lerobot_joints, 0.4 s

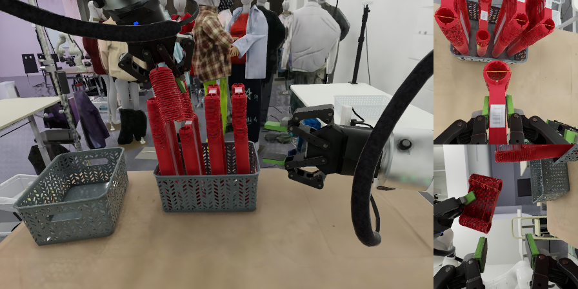R joints 68 -53 -39 -160 109 156 -52, 369 -113 315, 37 93 0, 0 0 -100, 49. L joints 3 -22 -36 -110 -8 120 -37, 453 57 399, 43 -19 -88, 4 -97 22, 20. Camera -40 -44 507, 90 5 -42, 3 -100 -5
{"right_j1.pos": 67.6, "right_j2.pos": -53.5, "right_j3.pos": -39.4, "right_j4.pos": -160.0, "right_j5.pos": 109.2, "right_j6.pos": 155.6, "right_j7.pos": -52.3, "right_grip.pos": 60, "left_j1.pos": 3.2, "left_j2.pos": -22.0, "left_j3.pos": -36.2, "left_j4.pos": -110.3, "left_j5.pos": -8.5, "left_j6.pos": 119.8, "left_j7.pos": -36.9, "left_grip.pos": 24}

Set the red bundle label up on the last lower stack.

{"right_j1.pos": 67.7, "right_j2.pos": -53.5, "right_j3.pos": -39.4, "right_j4.pos": -160.0, "right_j5.pos": 109.2, "right_j6.pos": 155.6, "right_j7.pos": -52.3, "right_grip.pos": 61, "left_j1.pos": 14.2, "left_j2.pos": -20.7, "left_j3.pos": -48.0, "left_j4.pos": -117.9, "left_j5.pos": 13.4, "left_j6.pos": 139.7, "left_j7.pos": -44.0, "left_grip.pos": 0}
